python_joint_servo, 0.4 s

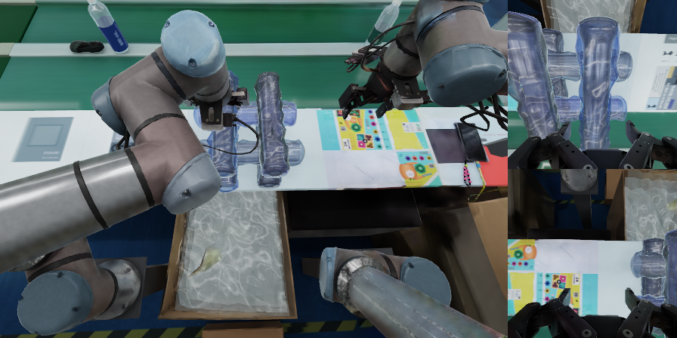R joints 81 -102 112 -99 -90 -8, 412 -315 257, 0 0 -100, 0 100 0, 87. L joints 30 -92 109 -119 -71 -57, 450 57 254, 39 0 -92, 0 100 0, 88. Camera 76 -8 743, 36 -4 -93, -3 -100 3
right.servo_j([1.411, -1.777, 1.948, -1.728, -1.570, -0.148])
right.gripper.move(0.087)
left.servo_j([0.530, -1.602, 1.910, -2.083, -1.234, -0.989])
left.gripper.move(0.088)

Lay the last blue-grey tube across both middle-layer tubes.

right.gripper.move(0.088)
left.servo_j([0.530, -1.602, 1.903, -2.079, -1.234, -0.989])
